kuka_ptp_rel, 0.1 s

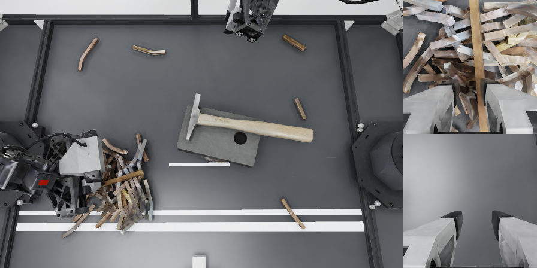R joints -44 14 6 21 48 -46, 291 -67 160, 7 50 -86, 99 -14 0, 27. L joints -17 -20 57 16 37 -42, -40 211 89, 8 -34 -94, -98 -22 0, 19. Camera -131 -13 704, 29 1 -96, 0 -100 -1

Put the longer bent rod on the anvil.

R: GRIP(28.1)
L: PTP_REL {A1 2.99, A2 -1.76, A3 0.07, A4 -1.79, A5 1.62, A6 3.34}
L: GRIP(31.9)
